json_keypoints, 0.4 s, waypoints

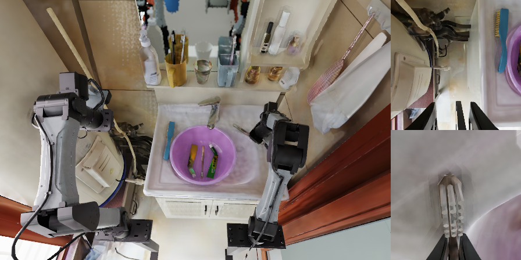R 453 -299 4, 28 15 -95, -78 62 -13, 11. L 280 285 318, 46 0 -89, 0 -100 0, 29. Camera -121 -35 873, 57 3 -82, 4 -100 -1
{"right": {"points": [418.9, -317.2, 117.6, 464.6, -308.8, 5.9, 440.5, -289.8, 1.8]}, "left": {"points": [225.0, 285.4, 424.9, 280.2, 260.4, 318.4, 280.3, 309.5, 318.2]}}

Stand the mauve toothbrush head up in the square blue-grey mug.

{"right": {"points": [417.9, -317.9, 130.1, 461.7, -308.5, 18.1, 443.5, -294.3, 14.6]}, "left": {"points": [225.0, 285.2, 425.0, 280.3, 260.0, 318.6, 280.4, 309.5, 318.4]}}
